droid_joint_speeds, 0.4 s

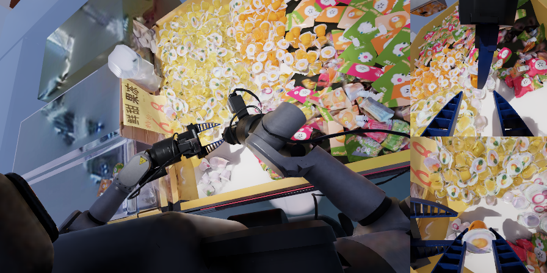R joints -3 -29 22 -118 142 -58 113, 348 -66 203, 47 53 -71, 22 -85 -48, 34. L joints -25 43 -47 -97 -90 -31 2, 351 -19 218, 22 -84 -50, -90 2 -44, 49. Camera 75 -272 853, 37 41 -84, -17 -86 -49

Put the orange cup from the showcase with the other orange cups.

[0.00, -0.01, -0.01, 0.00, 0.00, 0.00, 0.00, 0.73, 0.00, 0.02, 0.01, -0.02, -0.01, -0.01, -0.01, 0.50]
